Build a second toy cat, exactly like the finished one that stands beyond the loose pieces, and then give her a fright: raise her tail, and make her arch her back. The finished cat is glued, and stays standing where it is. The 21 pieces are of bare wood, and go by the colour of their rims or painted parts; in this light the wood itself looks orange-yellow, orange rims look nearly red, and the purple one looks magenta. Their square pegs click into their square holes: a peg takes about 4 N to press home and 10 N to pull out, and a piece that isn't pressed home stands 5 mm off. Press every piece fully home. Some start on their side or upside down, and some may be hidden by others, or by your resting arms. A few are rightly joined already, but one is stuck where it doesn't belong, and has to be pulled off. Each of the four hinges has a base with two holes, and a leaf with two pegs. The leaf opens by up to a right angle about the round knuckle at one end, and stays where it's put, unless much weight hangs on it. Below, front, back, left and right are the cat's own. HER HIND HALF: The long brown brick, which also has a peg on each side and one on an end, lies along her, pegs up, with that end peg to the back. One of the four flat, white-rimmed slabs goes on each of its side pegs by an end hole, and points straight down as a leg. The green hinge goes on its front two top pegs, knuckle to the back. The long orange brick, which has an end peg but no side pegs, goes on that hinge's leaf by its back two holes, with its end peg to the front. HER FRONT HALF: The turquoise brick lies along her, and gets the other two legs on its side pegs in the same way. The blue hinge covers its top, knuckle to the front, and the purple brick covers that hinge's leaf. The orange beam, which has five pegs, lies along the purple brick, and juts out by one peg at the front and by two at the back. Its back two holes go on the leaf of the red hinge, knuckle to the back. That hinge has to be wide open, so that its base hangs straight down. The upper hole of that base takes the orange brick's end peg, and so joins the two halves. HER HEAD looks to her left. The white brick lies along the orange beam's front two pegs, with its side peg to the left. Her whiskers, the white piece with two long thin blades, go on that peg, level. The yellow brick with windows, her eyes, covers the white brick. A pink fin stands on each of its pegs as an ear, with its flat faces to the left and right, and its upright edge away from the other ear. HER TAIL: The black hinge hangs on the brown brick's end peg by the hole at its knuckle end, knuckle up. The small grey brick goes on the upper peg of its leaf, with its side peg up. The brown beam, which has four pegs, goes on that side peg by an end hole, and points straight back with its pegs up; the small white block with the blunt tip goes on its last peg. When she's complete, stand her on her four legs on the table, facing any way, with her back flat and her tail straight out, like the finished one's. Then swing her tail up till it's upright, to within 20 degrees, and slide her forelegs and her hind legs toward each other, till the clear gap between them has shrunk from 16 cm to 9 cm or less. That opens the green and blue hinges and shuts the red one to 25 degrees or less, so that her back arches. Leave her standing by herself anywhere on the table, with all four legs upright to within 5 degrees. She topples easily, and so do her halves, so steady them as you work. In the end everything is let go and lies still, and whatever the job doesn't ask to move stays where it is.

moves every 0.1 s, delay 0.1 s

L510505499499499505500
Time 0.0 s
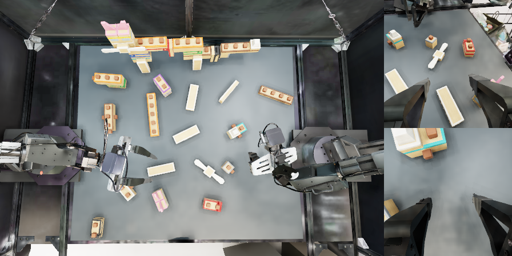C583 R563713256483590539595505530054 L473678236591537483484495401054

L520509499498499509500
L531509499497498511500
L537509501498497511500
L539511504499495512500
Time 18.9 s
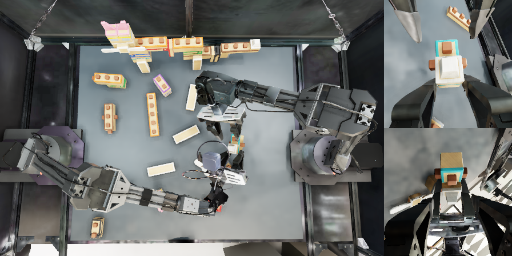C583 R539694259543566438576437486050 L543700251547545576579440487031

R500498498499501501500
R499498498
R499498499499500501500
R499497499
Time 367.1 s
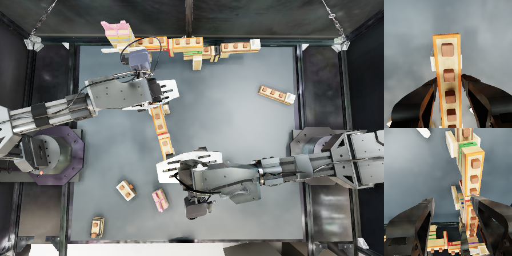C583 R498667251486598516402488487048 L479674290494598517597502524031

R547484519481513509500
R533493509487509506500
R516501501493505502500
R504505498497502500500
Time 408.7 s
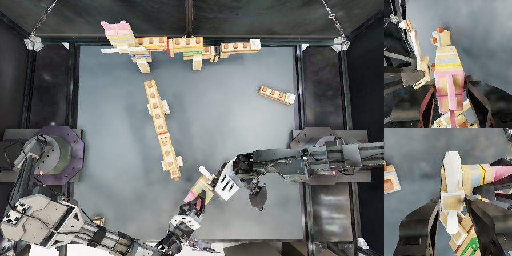C583 R518697224462587468440450437031 L510700215559548565461587471031

R499498499
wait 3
R499500499
R499502499
R499502498
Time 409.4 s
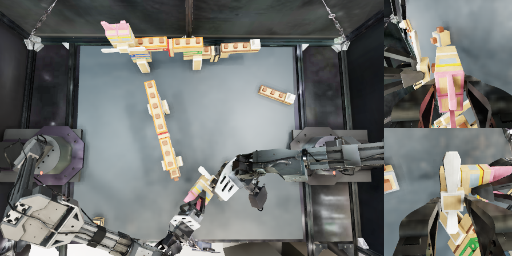C583 R518697224461587468440450437031 L510700215559548565461587471031

R499502499
R499503499
R500503499
R500504499
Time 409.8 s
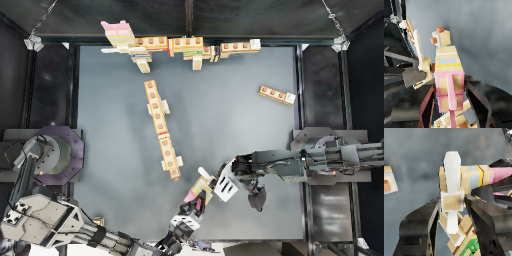C583 R518698224461587468440450437031 L510700215559548565461587471031

R498503499
R499503500
R500503500
R500502500
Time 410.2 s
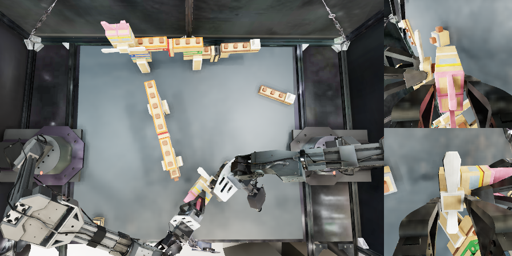C583 R517698223461586468440450437031 L510701215559548565460587471031

R501502500
R501502500
R500502500
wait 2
L501498500
L501499501
L501499501
L501499501
hold
L501499501
hold
R502501500
R503501501
R503501501
R504502501
R504503501
R504503501
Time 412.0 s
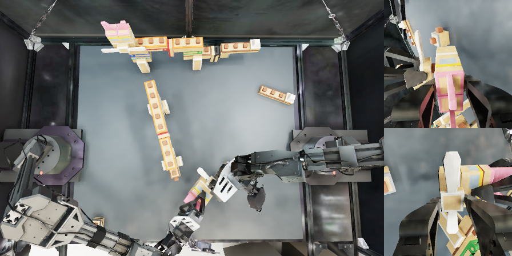C583 R517698223461586468441450437031 L510700215559548565460587471031

R503503501
R502503500
R502503500
R502503500
R502503500
R502503500
R502503500
R502503500
R502503500
R502503500
R502503500
R502503500
R502503500
R502503500
R502503500
R502503500
R504500502
R505496503
R507494504
R506493505
R504496504 L498502499
R503499502 L497503499
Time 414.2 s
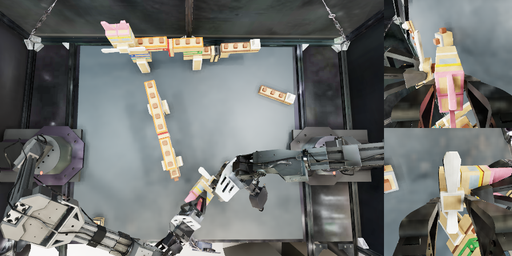C583 R518697224462587468441450436031 L511700216560546565461588473031

R502499502 L496503497
R502500501 L497503496
R502502501 L497502495
R502502501 L498501495
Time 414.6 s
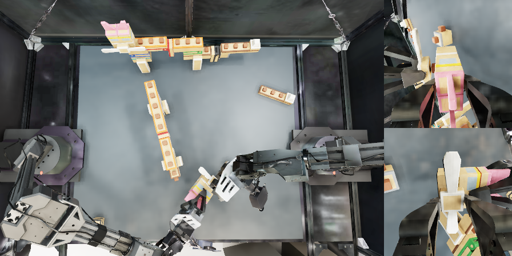C583 R518697224461587468441450436031 L510700217559547565461588472031

R502501500 L499501496
R502502500 L499500497
R503501500 L500500497
R503501501 L500500497
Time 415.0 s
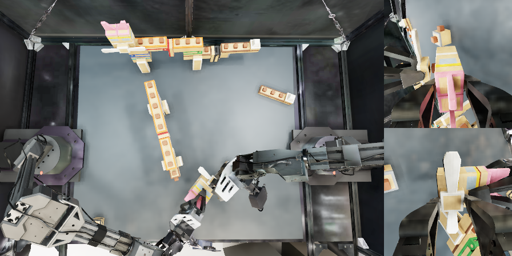C583 R518697224461586468441450437031 L510700216559548565461587471031

R503501500 L500500498
hold
hold
hold
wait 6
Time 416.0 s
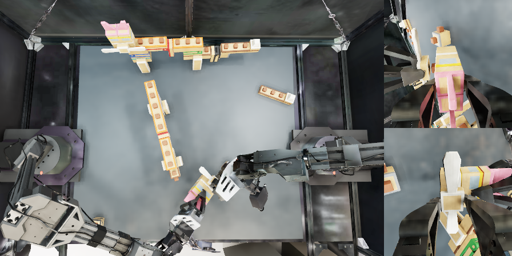C583 R518697224461587468440450437031 L510700216559548565461587471031

hold
R500498502
R501495503
R500496503
R498499502
R497502502
R497503502
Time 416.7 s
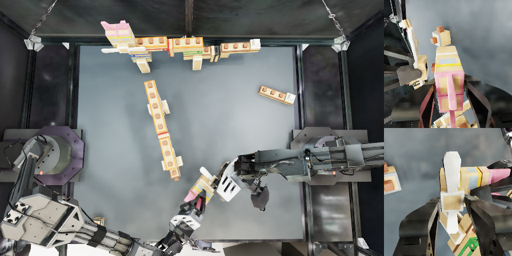C583 R519696224462587468441450436031 L510700216559548565461587471031

R497503501
R498503501
R498503501
R498503502
R498503502
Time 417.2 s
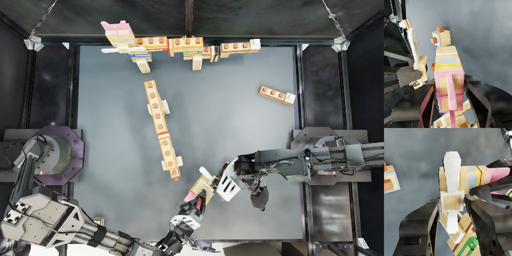C583 R519696224461586468441450437031 L510700216559548565461587471031

R498502501
R498500501
R498499501
R498499501
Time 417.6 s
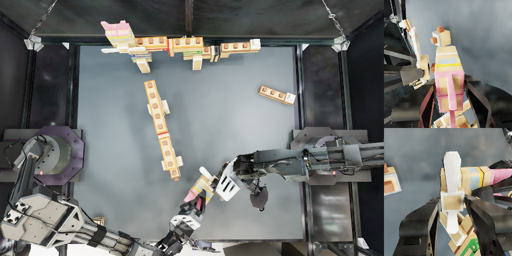C583 R519697224462587468440450437031 L510700216559548565461587471031

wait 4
R499501500
R499502500
R498503499
R498503499
